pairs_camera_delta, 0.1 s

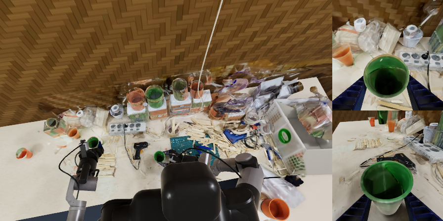R -42 297 1217, -94 -7 33, 21 -89 41, 55. L -426 192 1147, -13 -58 81, 99 -15 5, 66. Camera 1275, -1 -42 -91

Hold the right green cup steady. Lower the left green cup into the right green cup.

R: grip=-11 | L: position x=+24 y=+4 z=-3 rotation rx=+0.1 ry=+1.6 rz=+3.4 grip=-16
